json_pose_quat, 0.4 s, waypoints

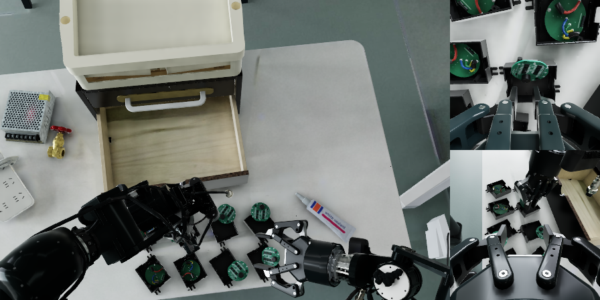R 280 -108 150, 29 75 -60, 95 -16 26, 57. L 355 41 34, 1 -12 -99, 92 38 -4, 22. Camera 193 -29 1048, 32 -3 -95, -10 -100 0
{"right": {"position": [0.280, -0.108, 0.150], "rotation": [0.187, -0.645, -0.619, -0.408], "gripper": 0.057}, "left": {"position": [0.355, 0.041, 0.034], "rotation": [0.036, 0.553, 0.831, -0.046], "gripper": 0.022}}

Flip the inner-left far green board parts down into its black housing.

{"right": {"position": [0.281, -0.090, 0.151], "rotation": [0.003, -0.311, -0.831, -0.461], "gripper": 0.062}, "left": {"position": [0.352, 0.050, 0.024], "rotation": [0.035, 0.553, 0.831, -0.044]}}
